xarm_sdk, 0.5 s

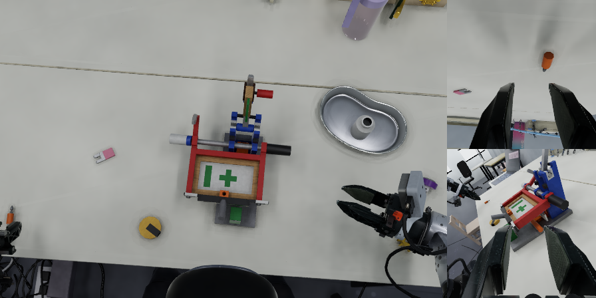R 233 -191 143, 37 92 -11, 80 -38 -46, 31. L 170 392 53, 49 -3 -87, -1 100 -4, 33. Camera 68 2 925, 29 1 -96, 5 -100 0
right.set_servo_cartesian([232.8, -190.5, 142.6, -102.9, -61.6, -10.5])
right.set_gripper_position(321)
left.set_servo_cartesian([169.8, 392.4, 53.5, -177.5, 29.3, -178.0])
left.set_gripper_position(343)

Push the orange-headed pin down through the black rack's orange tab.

right.set_servo_cartesian([232.8, -190.6, 142.6, -102.9, -61.6, -10.5])
right.set_gripper_position(331)
left.set_servo_cartesian([165.5, 411.3, 47.1, -179.3, 28.9, -178.9])
left.set_gripper_position(346)
